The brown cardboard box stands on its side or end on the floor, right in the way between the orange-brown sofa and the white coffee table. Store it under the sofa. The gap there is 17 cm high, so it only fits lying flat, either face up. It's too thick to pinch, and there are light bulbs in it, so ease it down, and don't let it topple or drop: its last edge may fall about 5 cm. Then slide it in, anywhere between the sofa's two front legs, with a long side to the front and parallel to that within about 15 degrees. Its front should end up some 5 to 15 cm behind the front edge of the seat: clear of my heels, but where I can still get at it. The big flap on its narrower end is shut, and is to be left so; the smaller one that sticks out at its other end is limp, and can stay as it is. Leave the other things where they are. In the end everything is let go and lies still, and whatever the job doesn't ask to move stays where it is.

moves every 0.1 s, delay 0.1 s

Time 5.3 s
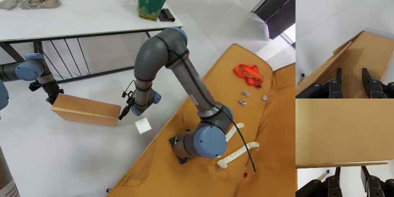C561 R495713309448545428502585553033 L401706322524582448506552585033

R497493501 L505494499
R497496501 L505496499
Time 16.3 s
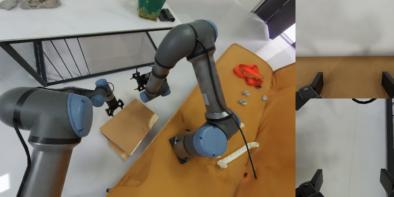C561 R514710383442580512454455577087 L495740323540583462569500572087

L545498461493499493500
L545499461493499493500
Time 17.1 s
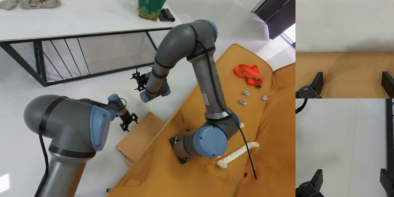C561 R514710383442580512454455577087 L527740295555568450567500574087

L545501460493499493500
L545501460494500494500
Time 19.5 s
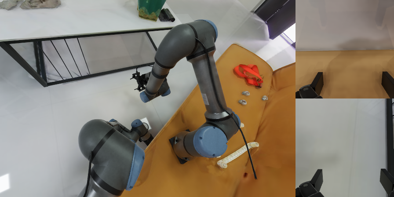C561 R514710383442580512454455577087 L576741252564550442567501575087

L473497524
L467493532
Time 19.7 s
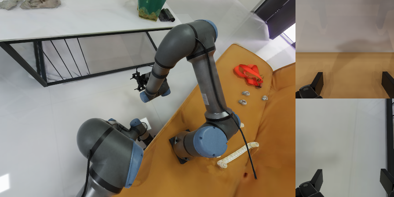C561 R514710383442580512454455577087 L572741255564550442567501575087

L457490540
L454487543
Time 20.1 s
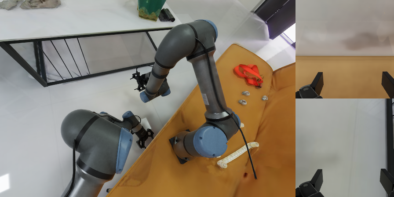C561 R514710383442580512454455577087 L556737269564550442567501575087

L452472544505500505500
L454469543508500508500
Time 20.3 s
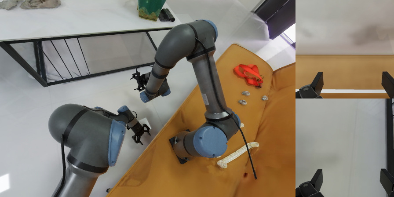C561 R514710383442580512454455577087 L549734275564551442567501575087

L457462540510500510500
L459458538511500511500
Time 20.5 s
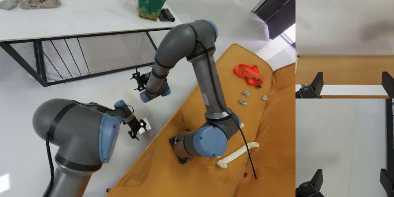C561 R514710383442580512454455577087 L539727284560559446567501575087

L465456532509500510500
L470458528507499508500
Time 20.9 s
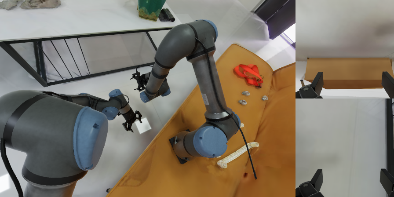C561 R514710383442580512454455577087 L529714294554569452566501575087

L492485508
L496492504
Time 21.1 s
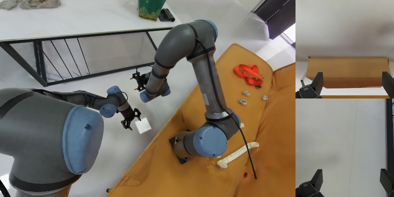C561 R514710383442580512454455577087 L526709296553570453566500575087

L500498502
L500498502
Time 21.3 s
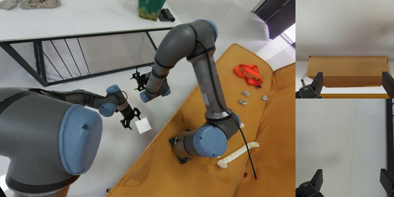C561 R514710383442580512454455577087 L526709296553570453566500575087

L500498502
hold
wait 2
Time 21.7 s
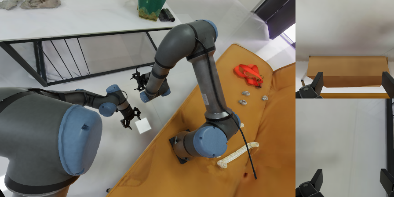C561 R514710383442580512454455577087 L526709296553570453566500575087

hold
hold
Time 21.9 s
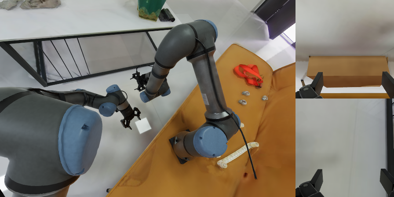C561 R514710383442580512454455577087 L526709296553570453566500575087

hold
hold
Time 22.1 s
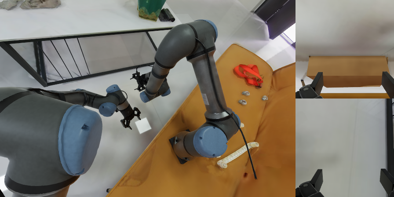C561 R514710383442580512454455577087 L526709296553570453566500575087

hold
hold
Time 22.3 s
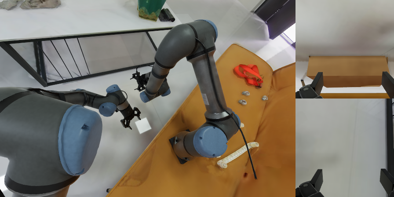C561 R514710383442580512454455577087 L526709296553570453566500575087

hold
hold
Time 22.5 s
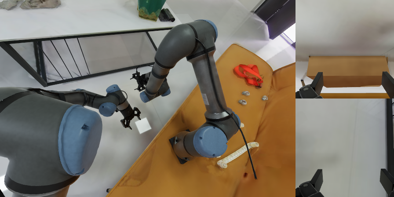C561 R514710383442580512454455577087 L526709296553570453566500575087

hold
hold
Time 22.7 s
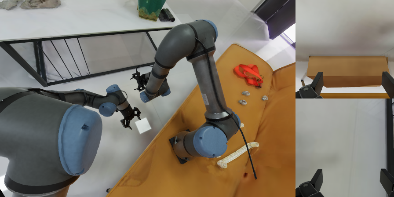C561 R514710383442580512454455577087 L526709296553570453566500575087

done
